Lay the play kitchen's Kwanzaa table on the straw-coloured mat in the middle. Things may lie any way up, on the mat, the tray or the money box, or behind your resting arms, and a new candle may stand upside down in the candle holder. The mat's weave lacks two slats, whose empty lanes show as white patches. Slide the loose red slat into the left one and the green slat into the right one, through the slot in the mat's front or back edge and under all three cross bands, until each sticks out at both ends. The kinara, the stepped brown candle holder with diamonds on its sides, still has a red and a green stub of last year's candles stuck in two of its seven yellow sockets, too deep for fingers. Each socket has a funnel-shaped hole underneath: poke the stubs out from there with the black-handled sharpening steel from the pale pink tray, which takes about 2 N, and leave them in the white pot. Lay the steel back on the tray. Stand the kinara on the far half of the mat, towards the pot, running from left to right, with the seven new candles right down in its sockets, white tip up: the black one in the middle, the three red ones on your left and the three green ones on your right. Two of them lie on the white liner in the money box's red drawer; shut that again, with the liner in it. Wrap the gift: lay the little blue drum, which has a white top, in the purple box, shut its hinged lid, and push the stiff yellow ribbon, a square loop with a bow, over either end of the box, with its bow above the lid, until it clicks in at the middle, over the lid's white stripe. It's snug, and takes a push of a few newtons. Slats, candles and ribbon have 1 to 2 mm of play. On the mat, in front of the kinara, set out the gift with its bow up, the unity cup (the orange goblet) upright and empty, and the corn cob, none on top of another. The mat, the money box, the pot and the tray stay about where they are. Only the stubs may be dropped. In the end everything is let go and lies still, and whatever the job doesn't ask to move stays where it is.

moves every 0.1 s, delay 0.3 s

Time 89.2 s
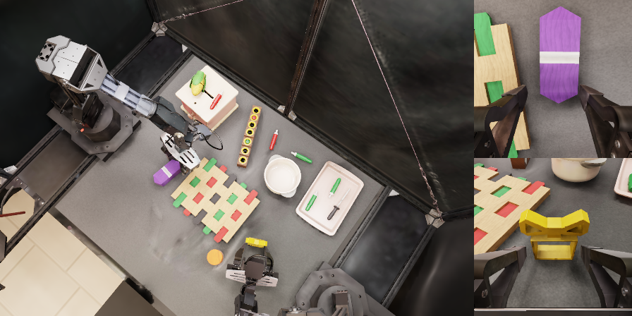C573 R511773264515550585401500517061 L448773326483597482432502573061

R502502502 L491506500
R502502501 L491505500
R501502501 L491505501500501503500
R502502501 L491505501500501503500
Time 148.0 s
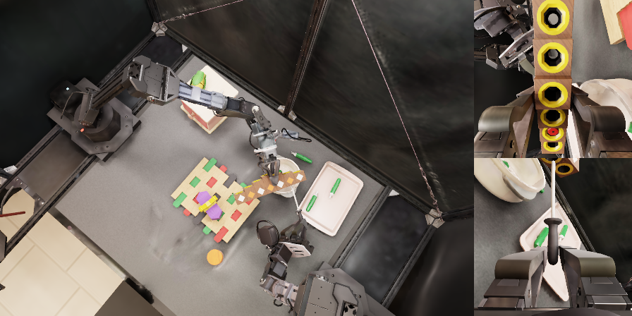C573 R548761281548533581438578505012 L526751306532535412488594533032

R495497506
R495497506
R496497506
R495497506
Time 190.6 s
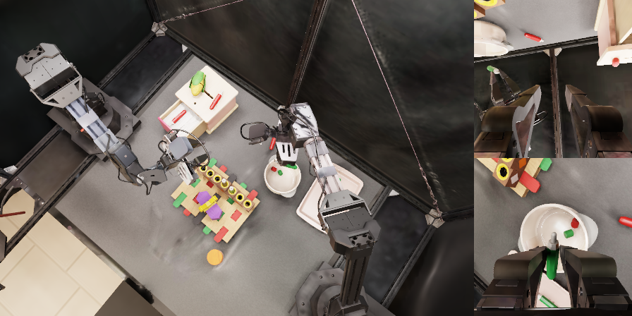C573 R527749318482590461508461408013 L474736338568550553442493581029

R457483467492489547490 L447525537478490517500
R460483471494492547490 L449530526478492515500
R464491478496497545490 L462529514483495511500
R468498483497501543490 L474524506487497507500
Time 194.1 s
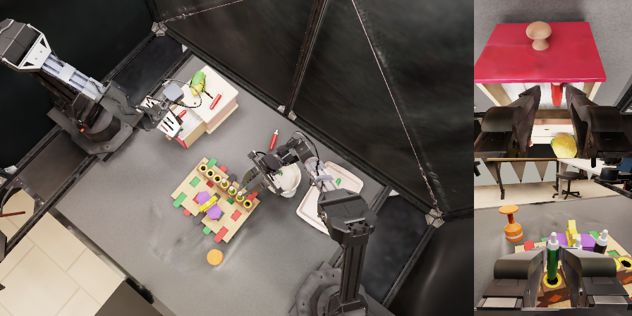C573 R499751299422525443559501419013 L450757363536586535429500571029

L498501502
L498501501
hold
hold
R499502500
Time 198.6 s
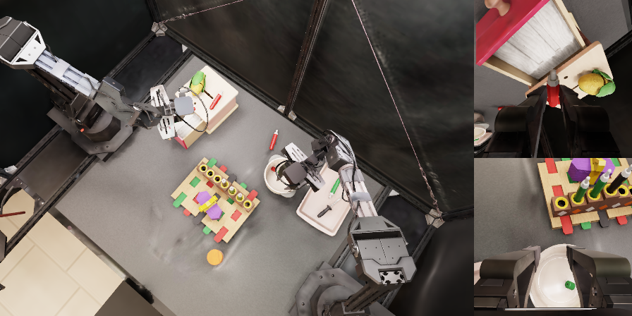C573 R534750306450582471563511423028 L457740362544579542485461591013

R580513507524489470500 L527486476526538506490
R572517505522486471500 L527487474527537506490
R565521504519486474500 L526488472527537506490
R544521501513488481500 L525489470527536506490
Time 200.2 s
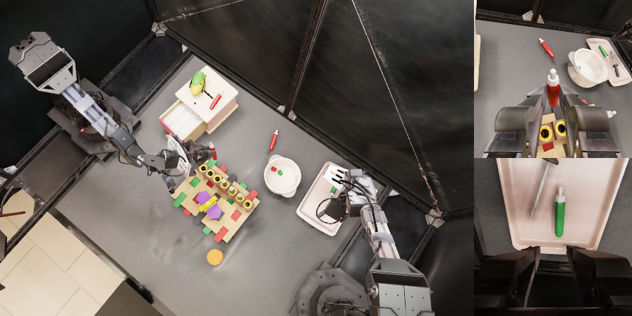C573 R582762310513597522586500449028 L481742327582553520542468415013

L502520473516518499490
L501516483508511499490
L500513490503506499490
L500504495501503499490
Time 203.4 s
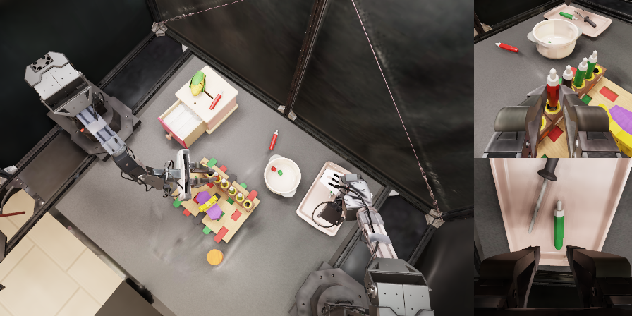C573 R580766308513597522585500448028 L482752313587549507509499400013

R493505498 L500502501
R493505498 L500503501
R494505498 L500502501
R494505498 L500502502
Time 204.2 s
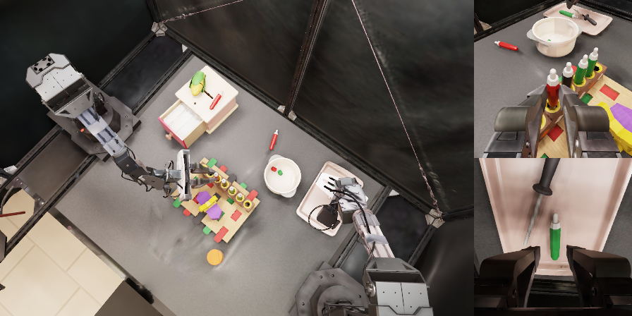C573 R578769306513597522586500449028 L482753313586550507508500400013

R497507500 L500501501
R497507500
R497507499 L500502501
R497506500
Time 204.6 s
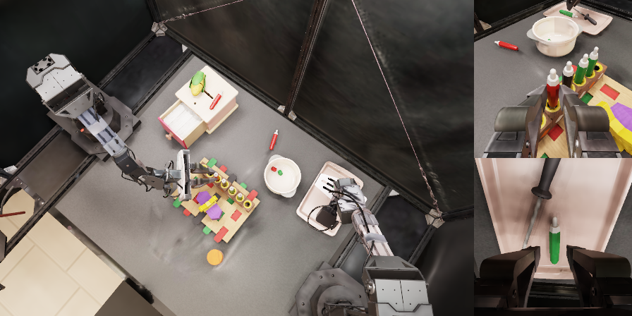C573 R577770306513597522586500449028 L482754313586550507508500400013

R497507500 L501502501
R497506500
R497506500 L500503500
R497506500 L500503500
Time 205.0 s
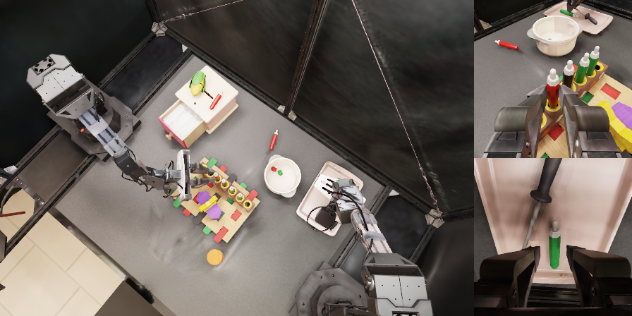C573 R577772306513597522586500449028 L482754314586550507509500400013

R497506500 L500504500
R497507500 L500503500
R497506500 L500503499
R497503500 L500504500
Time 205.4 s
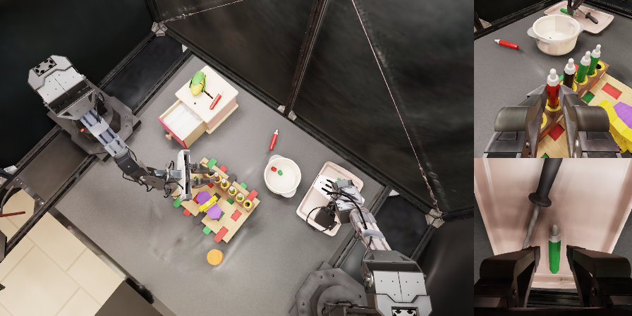C573 R577774306513597522586500449028 L482755314586550507509500400013

R497501500 L500505500
R497501500 L500506499
R497501500 L499505500
R497500500 L500505500
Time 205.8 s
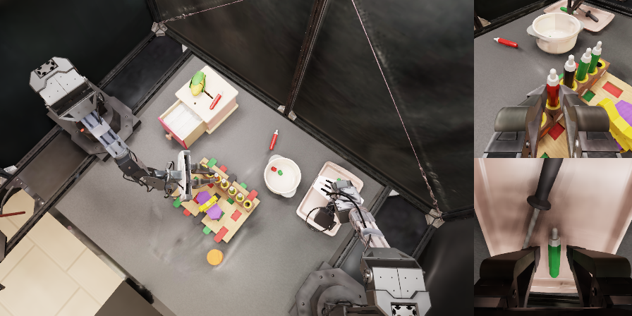C573 R577776306513597522586500449028 L482756314586550507509500400013

R498500500 L500506500
L500505500
L499504500
L499503500
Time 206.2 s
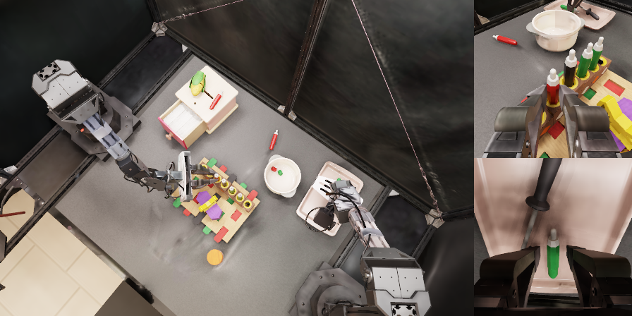C573 R577776306513597522586500449028 L482758314587550507509500400013

L498504500
L498504500
L498504500
L499504500
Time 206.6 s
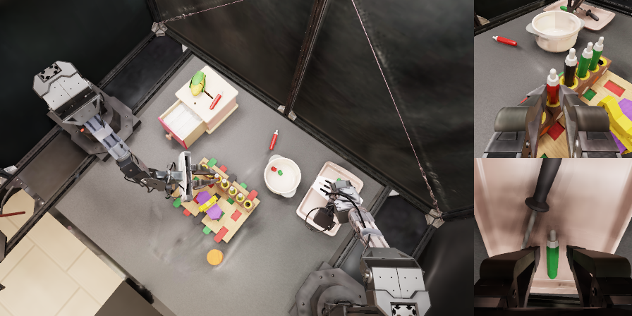C573 R577776306513597522586500449028 L483758314587549507509500400013

L499503500
L499503500
R500500500500499500471 L499503501500500501517
R500500500500499500471 L499503501500500501517
R500500500500500500483 L499503500500500501514
R500500500500500500487
R500500500500500500487
R500500500500500500487
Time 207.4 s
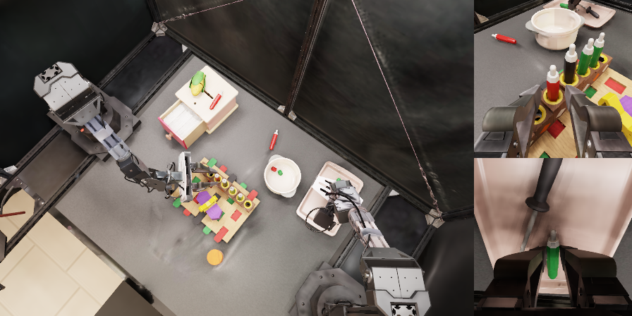C573 R577776306513597522587500450013 L482759314586550507508500400028

hold
R500497500 L499496499
R500494500 L497493499
R500481502 L492483499
R500469504500501500490 L487474499
R492456504498504504490 L476465502499499499500
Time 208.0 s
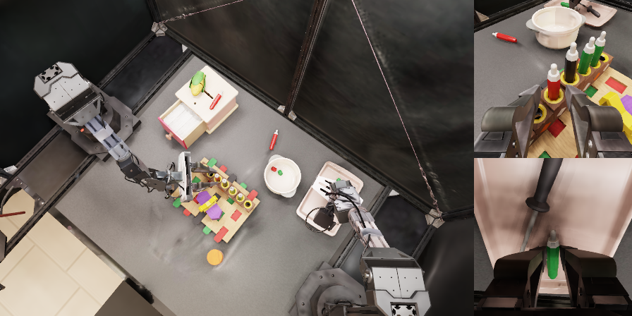C573 R577776306513597522586500450013 L482760314586550508509500400029

R484449503495507508490 L468461507498497498500
R465452496489511516490 L458467520497491500493
R449458489485513523490 L452476532496486502493
R435469483481512529490 L448493542495479506483
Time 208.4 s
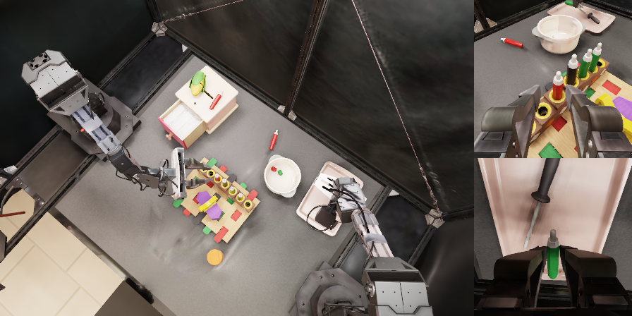C573 R576767305511598517585500447013 L477751315586550509511499401029

R429475482480512531490 L448507549494474509487
R426479482478511532490 L452524549496470510488
R425481484477511533490 L455533546497467510494
R425479486475511534490 L470540537500471509493
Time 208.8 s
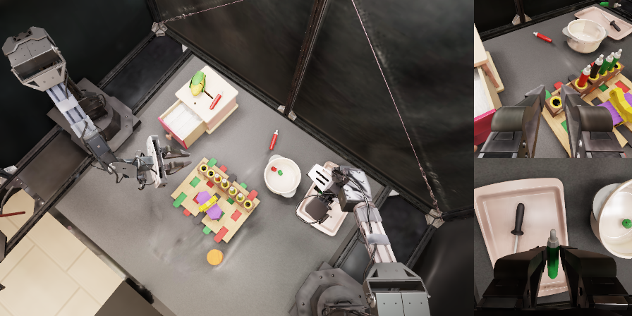C573 R559755300485599498574509434013 L461744327581554523530494405014

R426477489474512534490 L483543529502475508500
R430477494473512535490 L498534522502484505500
R434477499472513535490 L509524516501491503500
R444487505474513532490 L516512514500497501500
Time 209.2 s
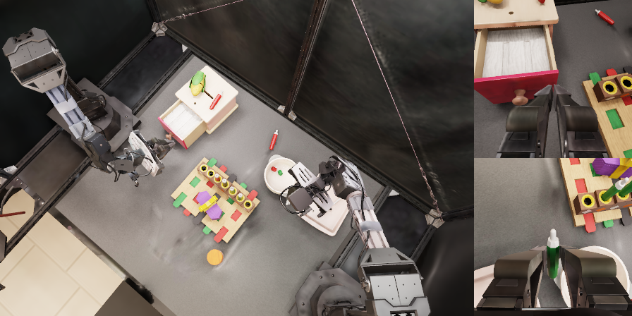C573 R533750293448581475560515421013 L448755341562563547563495422000

R452497509476512529490 L520506515
R468512510483510521490 L524502520
R480521507489507514490 L525501524
R490519504494504507490 L526501527
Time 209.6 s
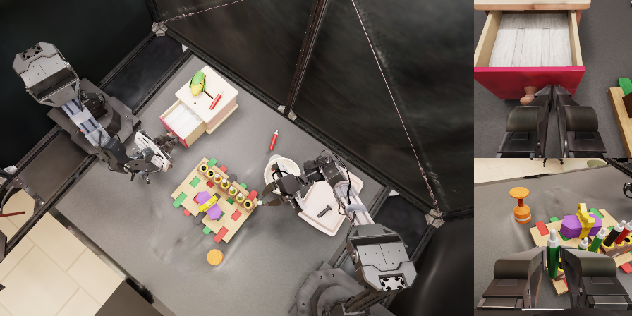C573 R512746291418544464543507410013 L450762348554564554572499430000

R495513502497502504490 L526500527
R498506500 L523500525
R498501500 L520500522
R499498501 L517500515
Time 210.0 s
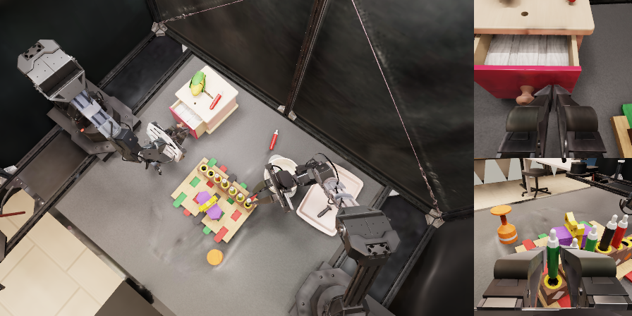C573 R505752293410526466535500407013 L459763357554564554572498431000

R499498501 L514500511
R499497500 L511499506
R499497500 L509499503
R499498500 L507498500
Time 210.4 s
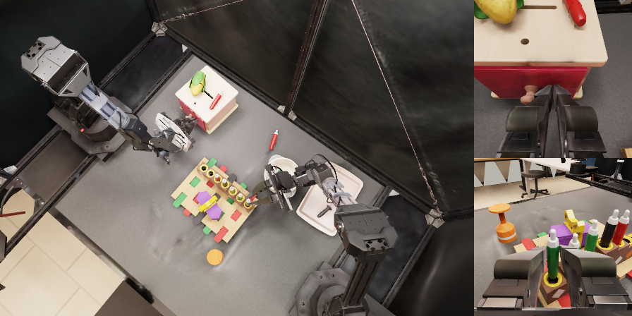C573 R505754293409525466535500406013 L464763364554564555572498431000

R499498500 L506499499
L505499499
L505499499
L505498499
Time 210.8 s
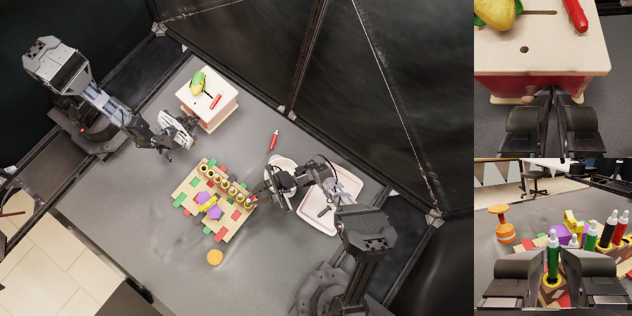C573 R505754293409525466535500406013 L466763366554564554572499431000

L505498499
L504499499
L503499499
hold
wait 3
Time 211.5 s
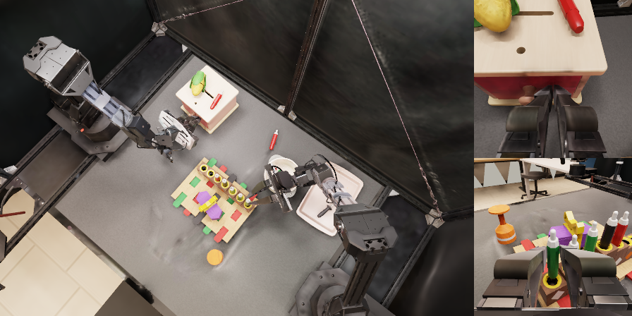C573 R505754293409525466535500406013 L467763365554564554572498430000

R501501500
R501503500
R500504500
R501506499
R501508500
R501510499
R501510499
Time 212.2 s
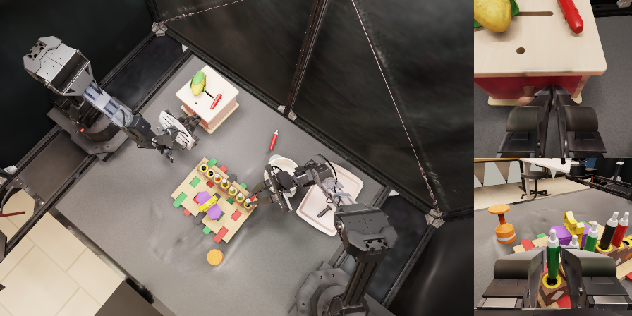C573 R505754293409525466535502406013 L467763365554564554572498430000

R501510499
R501511500
R501511499
R501511499
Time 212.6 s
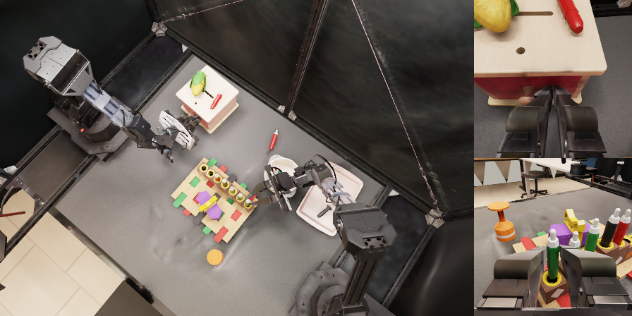C573 R505755293409525466536502407013 L467763365554564554572498430000

R501510500
R501510500
R501510500
R501508500
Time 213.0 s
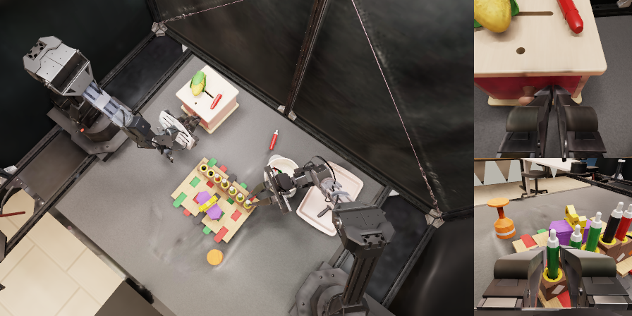C573 R505758293409525466536502407013 L467763365554564554572498430000

R501506500
R501504501
R501504501
R501504501
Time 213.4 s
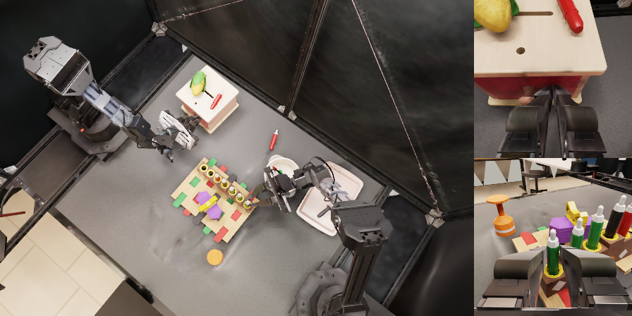C573 R505759293409525466536502407013 L467763365554564554572498430000

R501502501
R501502501
hold
hold
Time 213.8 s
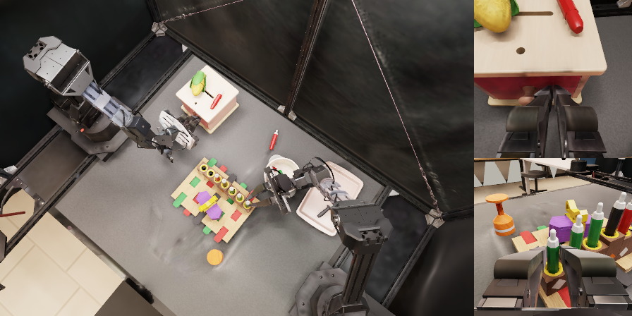C573 R505760293409525466535501406013 L467763365554564554572498430000

R500501500500500499517
R501501500500500499517
R500500500500500500515
hold
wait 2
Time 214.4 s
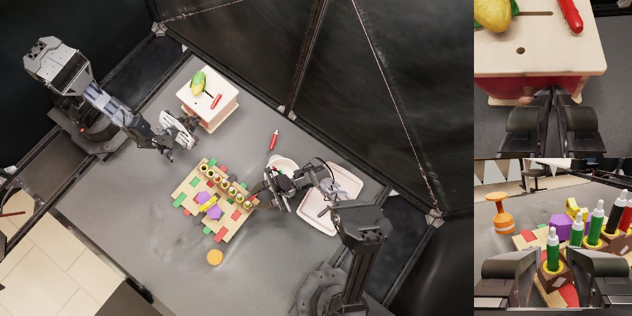C573 R505761293409525466535500406029 L467763365554564554572498430000

hold
R502496501 L498499498
R504494502 L496497495
R510485504 L491490489
R516476506 L488483481500500499500
R519466496 L491470482497494496514
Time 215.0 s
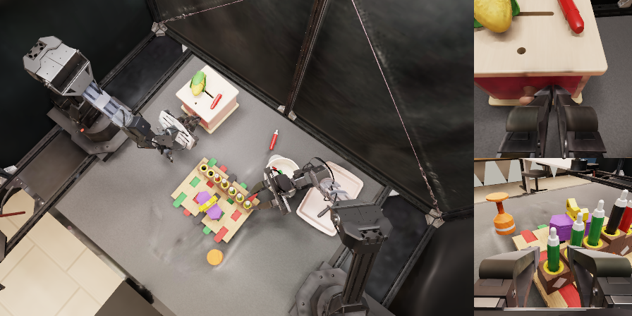C573 R505760293409525466536500407029 L466763366554564555572499431000

R520461486502501498500 L497459486494488493505
R507468463502501496512 L502454497487477489500
R495477447503501495512 L505455503482470487500
R479497438503500493521 L505464508479465485509
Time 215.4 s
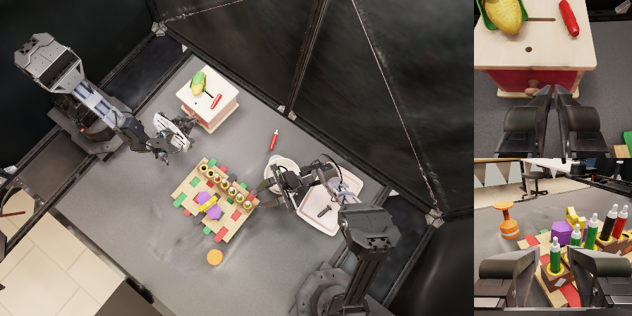C573 R510753293409525466535501406029 L463756362552563557575497434004

R469511436503500491515 L504471510477462484509
R463527440503500489516 L503479508477461484510
R463537446503500489509 L504483506477460484506
R465547458502500489506 L505486505478460484508
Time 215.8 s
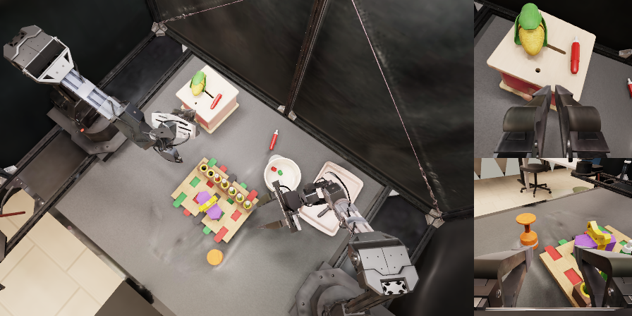C573 R508746277410532469533502406049 L465742364540568562591475468006

R467551469502500489500 L506489504479460484505
R476544481500500491500 L507492502480460485507
R483535488499500493500 L508493502480460485505
R492521493499500496500 L510494501481459485508
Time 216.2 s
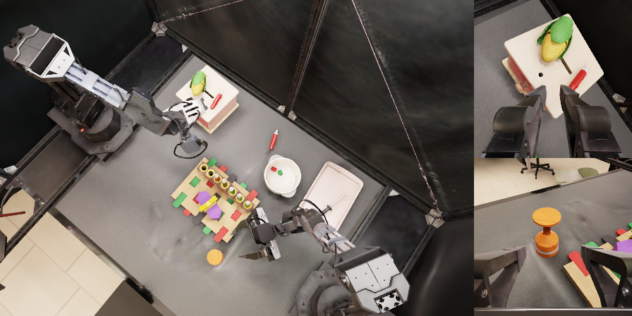C573 R494759260415543471534503406061 L465736367523578558587456524016

R497510498 L511494501482458485505
R499504498 L513495501483458486507
R500503498 L514495502483458486505
R500503498 L515495503484457487507
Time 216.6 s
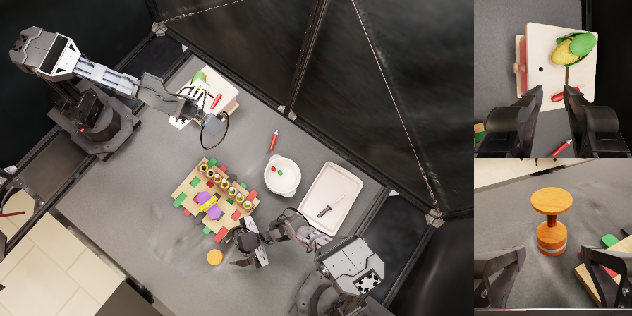C573 R488769257418549471534501406062 L468734369508588547548456576026

R500503497 L516495503485457487505
R500502498 L518496503485457488500
R500501498 L519497504486457489500
L520499506486456490500
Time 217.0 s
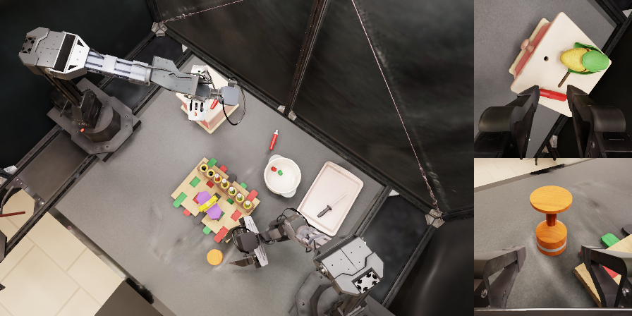C573 R488769257418549471534501406062 L471734371500594533502467594033

L520500507486456491500
L520504508487459492500
L520508508488460493500
L517509506491470494500
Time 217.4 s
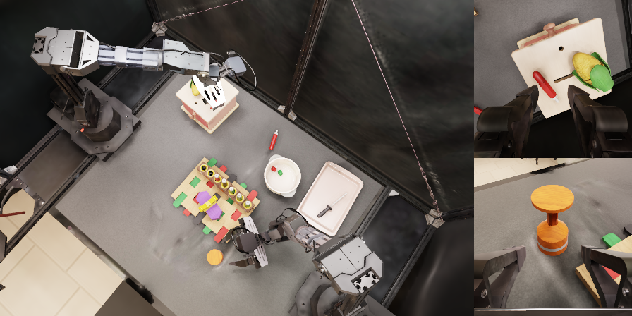C573 R488769256418549470535501406062 L476734374496599514442486580034

L513508504494480495500
L510503501497490496500
L507500499499496497500
L505497498
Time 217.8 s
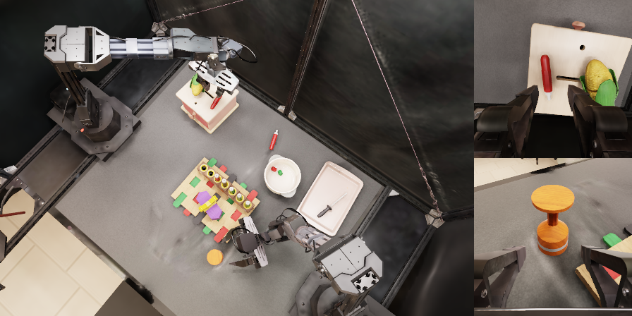C573 R488769256418549470535501406062 L480738377497600502416496554034

L505496498
L504496498
L504496498
L504497498
